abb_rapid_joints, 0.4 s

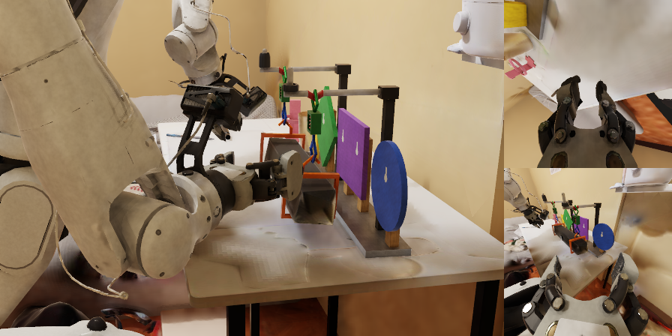R joints 19 -6 -77 -89 -43 -16 -77, 313 -346 215, 63 77 7, 77 -63 2, 100. L joints -14 -45 52 -126 21 49 -55, 297 286 105, 31 30 -90, -64 -63 -43, 27. Camera 215 -1115 445, 10 95 -29, 99 -10 0
T_ROB_R: MoveAbsJ [18.8,-5.6,-76.8,-88.8,-43.5,-16.4,-76.9], vmax, fine, tool0;
T_ROB_R: g_MoveTo 99.7;
T_ROB_L: MoveAbsJ [-14.4,-45.1,52.4,-126.3,21.4,49.1,-54.9], vmax, fine, tool0;
T_ROB_L: g_MoveTo 26.9;

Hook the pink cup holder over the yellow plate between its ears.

T_ROB_L: MoveAbsJ [-12.2,-33.2,52.9,-125.8,28.2,50.0,-52.8], vmax, fine, tool0;
T_ROB_L: g_MoveTo 26.2;
